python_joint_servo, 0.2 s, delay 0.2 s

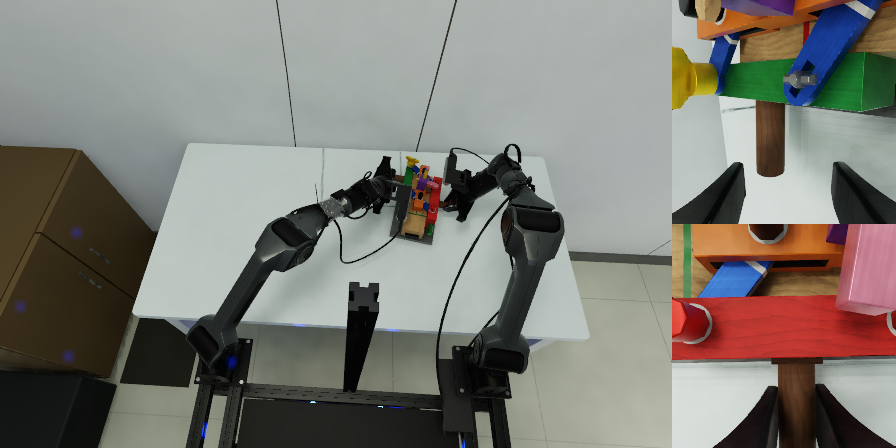R joints -7 125 -91 29 58 -100, 448 -275 46, 10 37 -92, 98 -21 2, 19. L joints -41 144 -118 27 24 45, 509 -100 64, 64 -34 -69, -69 13 -71, 49. Camera -179 21 1016, 49 3 -87, 4 -100 -1
right.servo_j([-0.123, 2.182, -1.582, 0.499, 1.010, -1.750])
right.gripper.move(0.019)
left.servo_j([-0.707, 2.516, -2.068, 0.464, 0.420, 0.778])
left.gripper.move(0.049)

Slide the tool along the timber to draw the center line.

right.servo_j([-0.122, 2.181, -1.581, 0.499, 1.009, -1.750])
right.gripper.move(0.000)
left.servo_j([-0.700, 2.424, -2.003, 0.489, 0.405, 0.777])
left.gripper.move(0.050)
